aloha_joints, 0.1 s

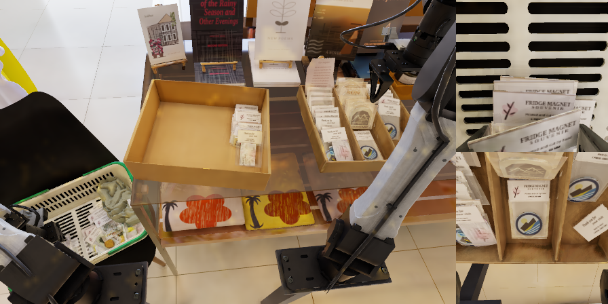R joints -30 115 109 -91 3 -29, 303 -416 167, -12 0 -99, -1 -100 0, 97. L joints 55 176 83 7 6 30, 208 501 -341, 12 -2 -99, 42 -91 7, 58. Camera -94 8 572, 56 -9 -82, -10 -99 4
[0.964, 3.076, 1.440, 0.115, 0.109, 0.530, 0.59, -0.524, 1.999, 1.907, -1.581, 0.059, -0.503, 0.99]

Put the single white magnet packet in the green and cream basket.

[0.964, 3.083, 1.427, 0.127, 0.118, 0.542, 0.55, -0.524, 1.999, 1.907, -1.581, 0.059, -0.503, 1.00]
